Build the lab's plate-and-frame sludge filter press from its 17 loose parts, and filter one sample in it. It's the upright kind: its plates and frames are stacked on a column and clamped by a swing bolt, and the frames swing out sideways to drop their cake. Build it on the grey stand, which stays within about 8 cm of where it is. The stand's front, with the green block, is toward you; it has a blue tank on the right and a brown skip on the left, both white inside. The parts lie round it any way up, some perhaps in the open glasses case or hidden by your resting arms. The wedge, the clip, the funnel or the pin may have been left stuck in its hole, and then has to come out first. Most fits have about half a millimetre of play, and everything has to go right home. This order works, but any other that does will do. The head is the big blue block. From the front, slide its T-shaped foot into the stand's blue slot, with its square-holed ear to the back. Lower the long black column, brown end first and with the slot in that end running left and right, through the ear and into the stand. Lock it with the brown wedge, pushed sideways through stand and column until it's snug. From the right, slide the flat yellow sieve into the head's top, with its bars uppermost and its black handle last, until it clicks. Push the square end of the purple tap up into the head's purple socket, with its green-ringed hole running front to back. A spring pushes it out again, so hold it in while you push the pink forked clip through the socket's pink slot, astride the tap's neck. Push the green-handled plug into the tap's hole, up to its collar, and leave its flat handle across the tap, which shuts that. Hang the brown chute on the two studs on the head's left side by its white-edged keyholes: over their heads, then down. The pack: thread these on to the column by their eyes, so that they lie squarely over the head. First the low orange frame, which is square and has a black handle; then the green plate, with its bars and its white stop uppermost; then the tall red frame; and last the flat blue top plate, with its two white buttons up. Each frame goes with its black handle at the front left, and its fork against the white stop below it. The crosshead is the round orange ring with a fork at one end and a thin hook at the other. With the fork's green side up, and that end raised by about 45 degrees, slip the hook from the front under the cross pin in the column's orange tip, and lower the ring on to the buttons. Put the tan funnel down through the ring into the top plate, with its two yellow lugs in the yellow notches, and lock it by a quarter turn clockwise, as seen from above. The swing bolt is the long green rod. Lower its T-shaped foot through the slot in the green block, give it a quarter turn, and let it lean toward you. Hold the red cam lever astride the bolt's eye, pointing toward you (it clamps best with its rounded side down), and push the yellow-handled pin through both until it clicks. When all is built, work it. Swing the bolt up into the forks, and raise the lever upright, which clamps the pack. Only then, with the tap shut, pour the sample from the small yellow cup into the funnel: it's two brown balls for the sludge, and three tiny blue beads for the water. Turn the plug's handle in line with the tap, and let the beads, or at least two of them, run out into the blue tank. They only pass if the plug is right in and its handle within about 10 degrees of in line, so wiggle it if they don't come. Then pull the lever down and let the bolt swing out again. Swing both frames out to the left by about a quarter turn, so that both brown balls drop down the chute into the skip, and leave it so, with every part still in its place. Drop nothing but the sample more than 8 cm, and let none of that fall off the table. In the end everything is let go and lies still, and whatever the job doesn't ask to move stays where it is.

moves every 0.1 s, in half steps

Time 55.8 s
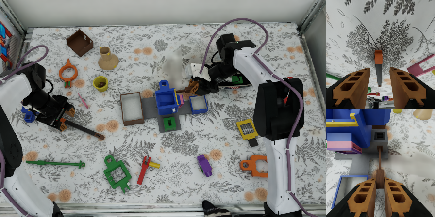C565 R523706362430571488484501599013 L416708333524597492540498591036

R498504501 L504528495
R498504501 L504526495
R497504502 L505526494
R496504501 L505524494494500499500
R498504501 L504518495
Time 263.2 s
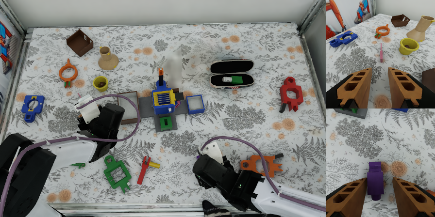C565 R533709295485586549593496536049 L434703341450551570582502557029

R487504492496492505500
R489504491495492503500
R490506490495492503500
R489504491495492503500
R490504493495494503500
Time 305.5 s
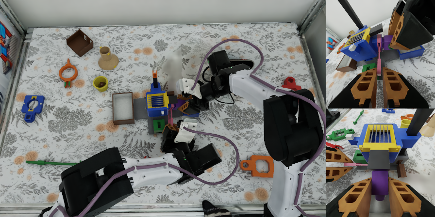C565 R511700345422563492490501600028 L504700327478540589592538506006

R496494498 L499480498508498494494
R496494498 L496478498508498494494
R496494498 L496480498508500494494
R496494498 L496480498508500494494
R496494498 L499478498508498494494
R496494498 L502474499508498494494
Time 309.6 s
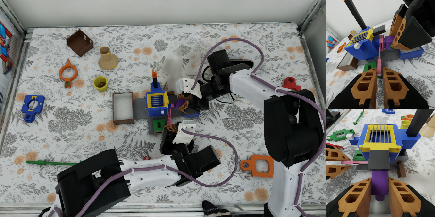C565 R511699344422562492490501599028 L504699326478539590593535507006

R497498495 L507490478503502500494
R498498497 L509486479504502499494
R496498498 L506490488
R494494499 L499534498489502505494
R494492499 L495578503477506512494
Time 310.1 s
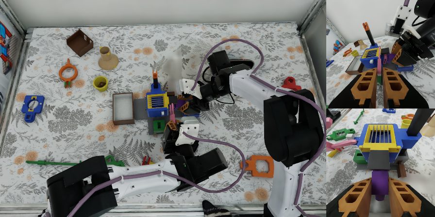C565 R511700344423563491490501599028 L506684324478526594595526515006

R494492499 L495596503470508517494
R494492499 L499598506469510515494
R494494499 L499600506468512518494
R494494499 L499600506468512518494
R494494499 L498602501467512519494
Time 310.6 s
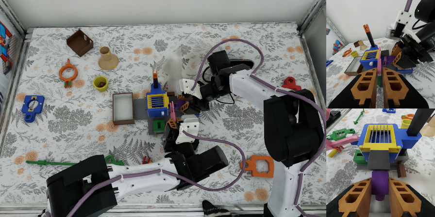C565 R511700344423563491490501599028 L506683325478524594596523516006

R494492499 L499604498467512519494
R494492499 L498604497465512520494
R494492499 L498604497465512520494
R494492499 L499604496467512519494
R496494498 L501602492467514519494
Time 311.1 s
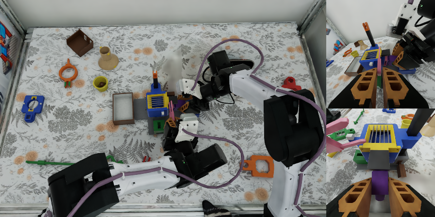C565 R511700344423563491490501599028 L505685327477525594595525517006

R496494498 L505590489469514515494
R496492498 L506566488474512509494
R494494499 L509542491481508501494
R494494499 L509532491484508499494
R496494498 L508530494484508499494
R496492498 L507530493484506499494
R496494498 L507528493486506498494
R494494499 L507528493486506498494
R494492499 L505528494486506498494
R496494498 L505528494487506499494
R496494498 L505528494487506499494
R496494498 L505528494487506499494
R494494499 L505528494486506498494
R494492499 L505528494486506498494
R494494499 L505528494487506499494
R496494498 L505528494487506499494
R496494498 L505524494487504499494
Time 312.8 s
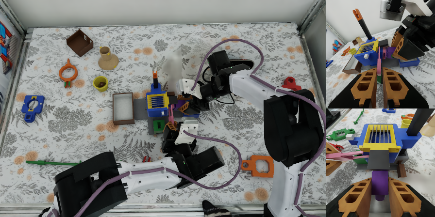C565 R511700344423563491490501599028 L505692326477530593594533512006

R496494498 L504522495490504500494
R494492499 L502518496493504500494
R494494499 L498488504506496498494
R494494499 L498462511517492496494
R496494498 L499454513521490495494
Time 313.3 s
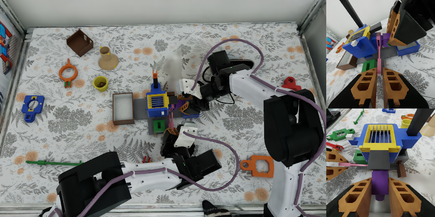C565 R511700344423563491490501599028 L505700324480541589593537504006

R494492499 L500450514524490493494
R494494499 L502446516526490491494
R493494497 L502444513526490491494
R496494498 L501444509526490491494
R496494498 L502444506526490491494
R496492498 L504444502526490491494
R494492499 L504444502526490491494
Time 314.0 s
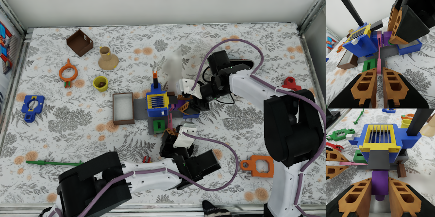C565 R511700344423563491490501599028 L504701323479541589592538504006

R496492498 L504442502526490491494
R496494498 L508442501527490490494
R496494498 L512440499527492490494
R493492497 L516438501527492490494
R493494497 L516438506527492490494
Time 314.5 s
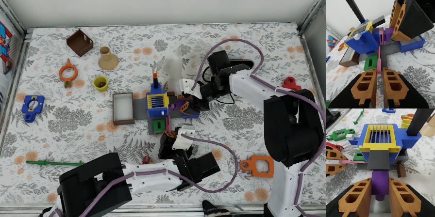C565 R511700344423563491490501599028 L502702322478542588592539505006

R496494498 L516436508529492489494
R496494498 L514438510530492491494
R496494498 L514438510530494491494
R493494497 L516438508529494492494
R496494498 L514440510529494492494
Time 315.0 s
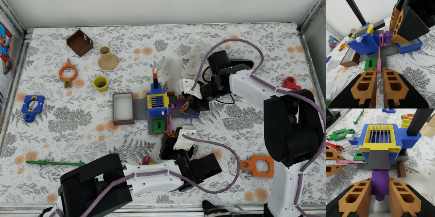C565 R511700344423563491490501599028 L504699321478539589593537507006

R496494498 L510448510524494493494
R496494498 L499462508519494496494
R495494496 L496472508513496498494
R495494496 L497478507510496497494
R496494498 L498484504506498498494
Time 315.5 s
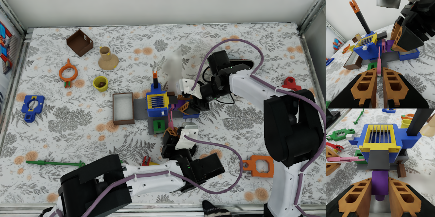C565 R511700344423563491490501599028 L504695322476533592593536511006

R496492498 L500488503
R496492498 L500490503
R493494497 L498492501
R495494496 L498492501
R496494498 L498492501
R496494498 L498492501
R496494498 L498494501
R495494496 L498494501
R495494496 L498494501
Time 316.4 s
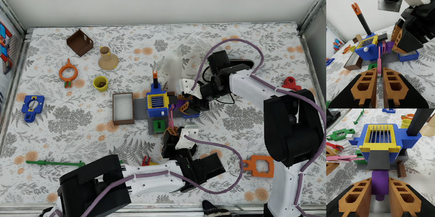C565 R511700344423563491490501599028 L505694322476532592593535512006

R496492498
R496494498
R496494498
R495494496
R495494496 L500504500
R495494496 L500504500496500501494
R496494498 L500504500493500500494
R496494498 L502504499492500499494
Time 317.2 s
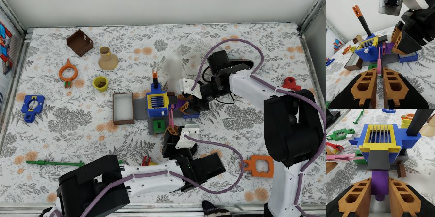C565 R511700344423563491490501599028 L505693323477531592593534512006

R496494498 L502506496490500500494
R495494496 L501510494489500498494
R495494496 L501514494486500498494
R495494496 L499518496484500499494
R496492498 L501520494483500497494
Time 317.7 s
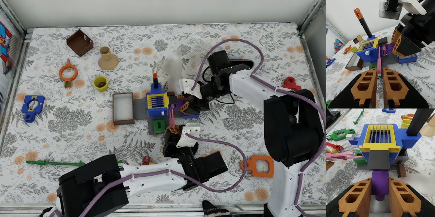C565 R511700344423563491490501599028 L505692323476532591593534513006

R496494498 L500522493482500498494
R496494498 L500524493482500498494
R495494496 L498526494482500498494
R495492496 L498528494479498498494
R496494498 L498528494477498499494
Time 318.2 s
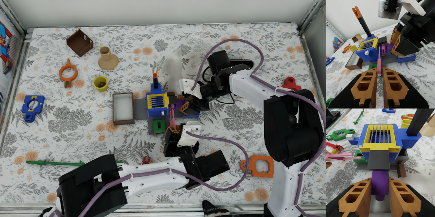C565 R511700344423563491490501599028 L506691322476536590593534512006

R496494498 L498528494474498499494
R496494498 L495534493474498501494
R495494496 L494538492472498503494
R495494496 L494538492471498501494
R495494496 L493540490471498501494
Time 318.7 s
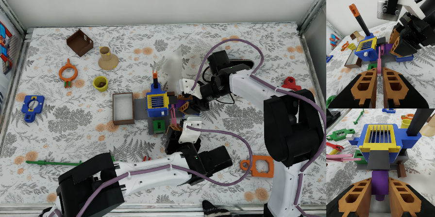C565 R511700344423563491490501599028 L507690323476543587594532510006

R496494498 L493542490472498503494
R496494498 L495542489472496503494
R496494498 L496540488472496503494
R495494496 L495544489471496504494
R495494496 L491552487469496505494
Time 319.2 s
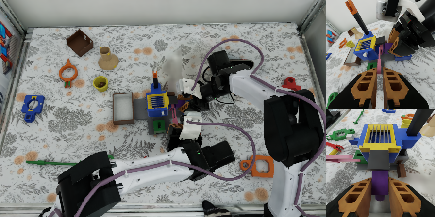C565 R511700344423563491490501599028 L508689323476551583595530509006

R495494496 L489554488473498507494
R496494498 L490554493477498506494
R496494498 L491554494481498508494
R496494498 L492552496483500507494
R495494496 L493550497483500507494
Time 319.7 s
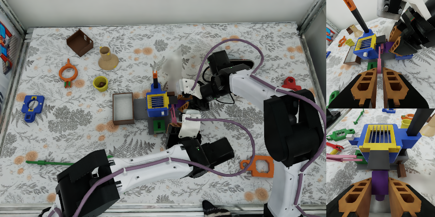C565 R511700344423563491490501599028 L507689323475554581595530509006

R495494496 L494552499483500507494
R496494498 L494552499483500507494
R496494498 L496550501484500509494
R496494498 L499550498486502508494
R495494496 L499550496486502508494
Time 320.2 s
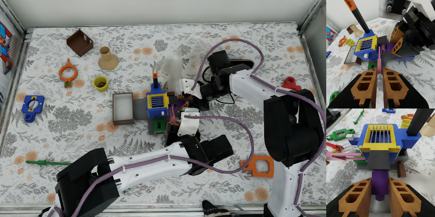C565 R511700344423563491490501599028 L506689324475554580595530510006

R496494498 L501552494486502508494
R495494496 L501552494485502506494
R495494496 L501552494485502506494
R495494496 L499546496486500505494
R496492498 L499530496491500504494
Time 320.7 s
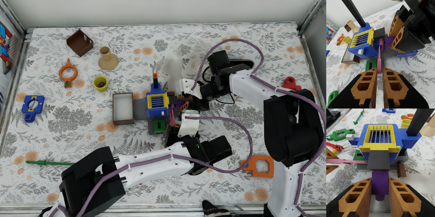C565 R511700344423563491490501599028 L506695324473557577594534507006

R496494498 L500514497
R496494498
R495494496
R495494496
R496494498
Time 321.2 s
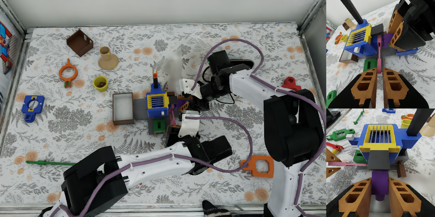C565 R511700344423563491490501599028 L507696324474559576594533507006

R496494498
R496494498
R495494496
R495494496
R495494496
R496494498
R496494498
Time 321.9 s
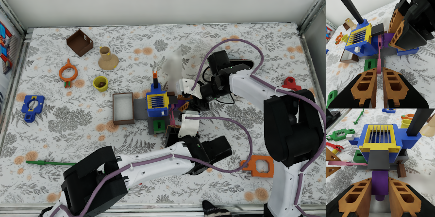C565 R511700344423563491490501599028 L506696324473559576594534507006

R496494498
R495494496 L500498503
R495494496 L499498506
R496494498 L500498507
R496492498 L500498510
R496494498 L498498511
R495494496 L499500513
R495494496 L501500512
R496494498 L502500513
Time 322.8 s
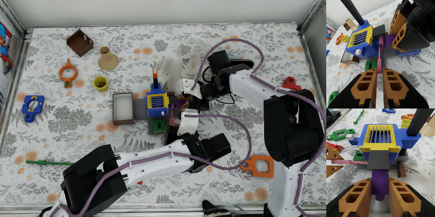C565 R511700344423563491490501599028 L505696325472559576593535507006

R496494498 L504500512
R496494498 L503500515
R495494496 L504500512
R495494496 L504500512
R495494496 L504502509
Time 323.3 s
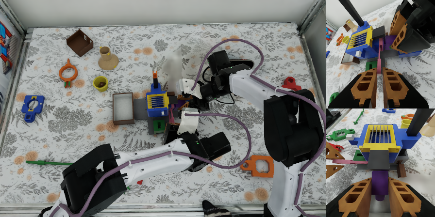C565 R511700344423563491490501599028 L505695325472559576593536506006

R496494498 L504502509
R496494498 L504502509
R496494498 L504502509
R495494496 L505502507
R495494496 L502502506
R495494496 L503502505
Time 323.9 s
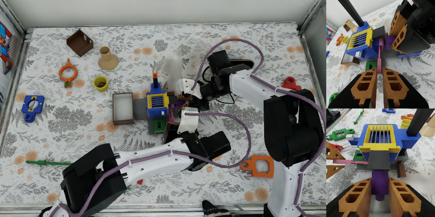C565 R511700344423563492490501599028 L505695326472559576593536506006

R495494496 L502502503
R497494495
R497494495
R497494495
R497494495 L500502503
R497494495 L501502504
R497494495 L501502504
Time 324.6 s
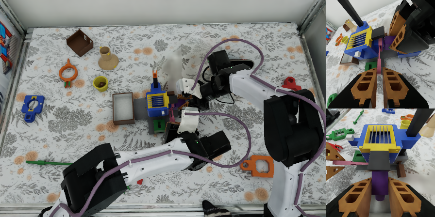C565 R511700345422563492490500599028 L506696326473559576594535506006

R495494493 L501502504
R495494493 L501502504
R495494493 L501502504
R495494493 L501502504
R497494495
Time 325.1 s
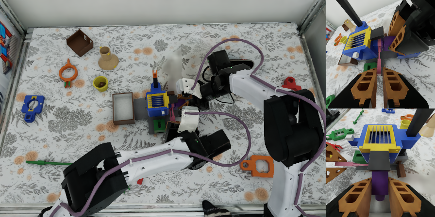C565 R511700345423563492490500600028 L506696327473559577594534507006

R495494493
R495494493 L500500500
R495494493
R495494493 L500502500
R497494495
R495494493
R495494493
R495494493
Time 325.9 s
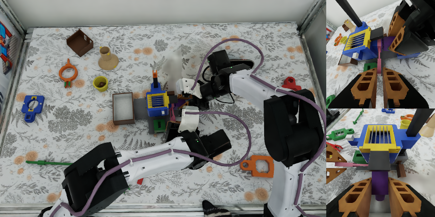C565 R511700345423563492490500600028 L506696327473559576594534507006

R497494495
R497494495
R497494495
R495494493
R497494495
R497494495
R495494496
R495494496
R495494496
R495494496 L500500500
R495494496
R495494496
R495494496 L500498500
R495494496 L500496500
R495494496 L501496502
R495494496 L501494502
R494494495 L503494500
R495494496 L502494503
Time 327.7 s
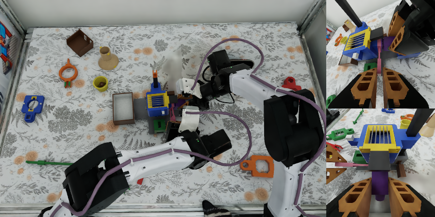C565 R511700345423563492490500600028 L506696327473559576594535507006

R495494496 L502494506
R495494496 L502494506
R495494496 L500494507
R495494496 L500494507
R495494496 L500494507
R495494496 L500494507
R495494496 L500494507
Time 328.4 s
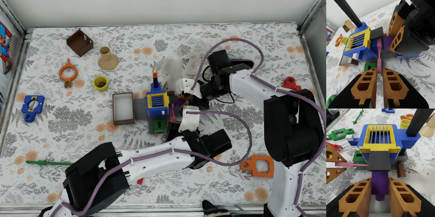C565 R511700345423563492490500600028 L506696327472559576593536506006

R495494496 L500494507
R495494496 L502494506
R494494495 L502496506
R494494495499498506490 L502496506
R495494493499498506490 L501496504
R495494493499498506490 L501496504
R495494493496498505490 L501496504
R495494493497498507490 L501496504
R495494493497498507490 L501496504
R495494493499498506490 L501496504
R495494493497498507490 L502496503
R495494493497498507490 L502496503
R495494493496498505490 L501496504
R495494493496498505490 L501496502
R495494493497498507490 L502496499
R494494495499498506490 L502496496
R494494495499498506490 L504494495
R495494493497498507490 L504494495
R495494493497498507490 L504494495
R495494493497498507490 L504494495
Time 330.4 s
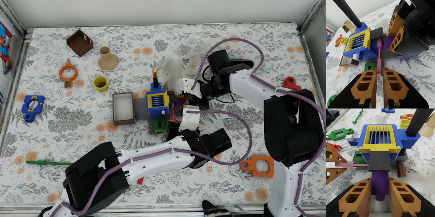C565 R511700345423563492490500600028 L506696328473559576593536506006

R495494493497498507490 L504494495
R495494493496498505490 L503494493
R495494493496498505490 L503494493
R495494493499498506490 L501496494
R494492495499498506490 L501496494
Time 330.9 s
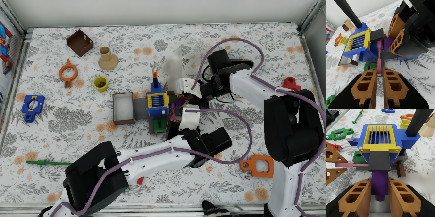C565 R511700345423563492490500600028 L507695328473559576594534507006

R494494495499498506490 L500496497
R495494493497498507490 L499496498
R495494493497498507490 L500498500
R495494493496498505490 L500498503
R495494493496498505490
R495494493497498507490
R494494495499498506490
R494492495499498506490
R495494493499498506490
R495494493497498507490
R495494493497498507490
R494492495
R494492495
R495492496
R495492496
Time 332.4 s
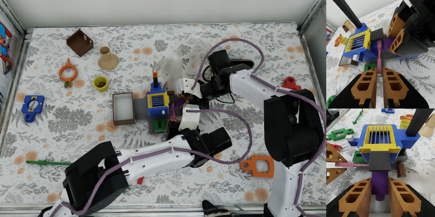C565 R511700345422563492490500600028 L507695328473559576593535506006

R495492496
R495492496
R495492496 L501498502503500498494
R494492495 L501500502504502499494
R494492495 L498500501506502498494
R495492496 L498502501509502499494
R494492495 L498502501509502499494
R494492495 L498502501508502497494
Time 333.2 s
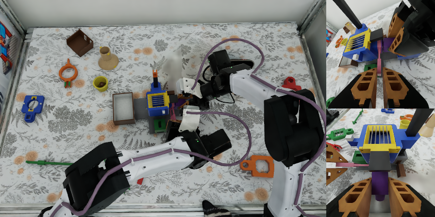C565 R512700345422563493491500600028 L507696328473556578593536507006

R494492495 L498502501508502497494
R494492495 L497502500506504498494
R494492495 L497502500506504498494
R494492495 L497502500506504498494
R495492493 L497502500506504498494
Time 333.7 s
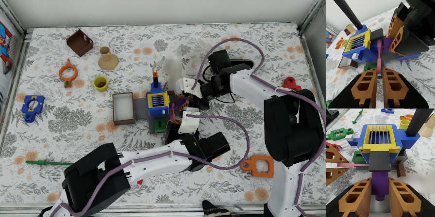C565 R512700345422563493491500600028 L506697328474553581593536507006

R495492493 L497502500506502498494
R494492495 L497502500506502498494
R495492493 L497502500506504498494
R494492495
R494492495
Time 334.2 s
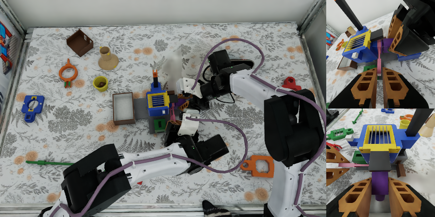C565 R512700345422563493491500600028 L506697329475549583593536507006

R494492495
R494492495
R493492493
R493492493
R494492495
R493492493
R493492493
R494492495
R494492495
R494492495
R494492495
R493492493496498505490
R491490494497498507490 L500500497
R488490494497498507490 L502500496497502495494
R487490492497498507490 L503500498497502495494
R485488493499498508490 L505500497497502495494
R483488493499496508490 L507498495497504495494
R481488494497496510490 L508498494495504493494
R480486492497496510490 L508498494495504493494
R478486493498496511490 L508498494495504493494
R475484493498496511490 L508500494495504493494
R477482492498496511490 L508498494495504493494
R478478493498496511490 L508498494495504493494
R478482493498496511490 L508498494495504493494
R475484493498496511490 L508500494495504493494
R477484492498496511490 L508500494495504493494
R478482493498496511490 L508500494495504493494
R478482493498496511490 L508500494495504493494
R478482493498496511490 L508500494495504493494
R478482493498496511490 L508498494495504493494
R478482493498496511490 L508500494495504493494
R478482493498496511490 L508500494495504493494
R478482493498496511490 L508498494495504493494
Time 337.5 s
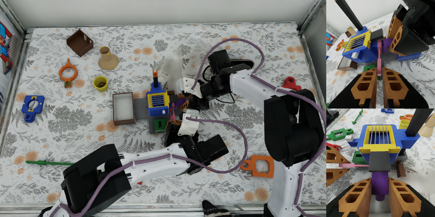C565 R511700345422563493491500600028 L506697329475549584593536507006

R481482494498496511490 L508498494495504493494
R482482496500496510490 L508498494495504493494
R487484495500496510490 L510500493495504493494
R487484495500496510490 L509500491497504495494
R487484495500496510490 L509500489497504495494
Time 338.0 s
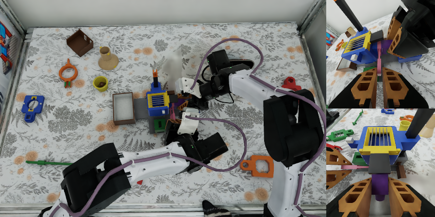C565 R511699345422562493491500600028 L506697330475549584593535508006

R487484495500496510490 L508500487497504495494
R487484495500496510490 L505500489
R488484497500496510490 L505502489
R488484497500496510490 L506502491
R488484497500496510490 L504502492
R488484497500496510490 L504502492
R488484497500496510490 L504502492
R488484497500496510490 L504502492
R488484497500496510490 L504502492
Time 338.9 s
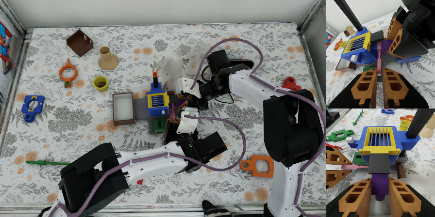C565 R511699345422562492491501600028 L506697330476550583594533507006

R488484497500496510490 L504502495
R488484497500496510490 L504502495
R488484497500496510490 L504502495
R488484497500496510490 L504502495
R488484497500496510490 L504502495
R488484497500496510490 L504502495
R488484497500496510490 L503502498
